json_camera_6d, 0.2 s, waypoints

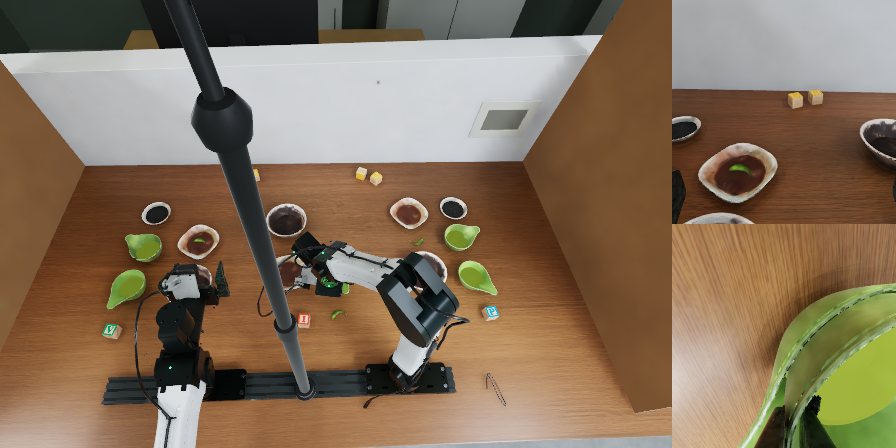R -11 158 1013, 5 28 96, 12 -95 27, 6. L -334 106 889, -7 -78 62, 100 -6 3, 101. Camera 995, 2 -56 -83
{"right": {"position": [-0.011, 0.158, 1.013], "rotation": [-0.992, -0.103, 0.077, 0.120, -0.954, 0.273], "gripper": 0.006}, "left": {"position": [-0.334, 0.106, 0.889], "rotation": [-0.010, -0.617, -0.787, 0.998, -0.057, 0.033], "gripper": 0.101}}

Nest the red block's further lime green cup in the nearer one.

{"right": {"position": [-0.010, 0.160, 1.014], "rotation": [-0.992, -0.102, 0.078, 0.120, -0.952, 0.280], "gripper": 0.024}, "left": {"position": [-0.334, 0.106, 0.889], "rotation": [-0.009, -0.617, -0.787, 0.998, -0.057, 0.033], "gripper": 0.101}}
